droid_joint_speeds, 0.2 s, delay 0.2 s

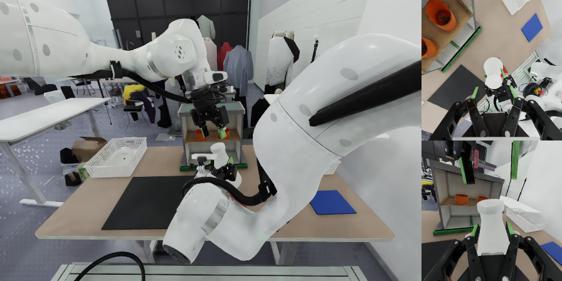R joints 45 10 23 -135 -97 88 131, 435 -53 174, 95 -30 4, -30 -92 26, 64. L joints -32 7 -7 -92 -12 104 4, 443 -28 271, -8 -24 -97, -64 -73 23, 72. Camera -102 -43 547, 88 4 -47, 3 -100 -4

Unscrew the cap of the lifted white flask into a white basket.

[0.00, 0.00, 0.00, 0.00, 0.00, 0.00, 0.00, 0.70, -0.01, 0.03, -0.01, -0.05, 0.00, 0.09, 0.00, 0.12]
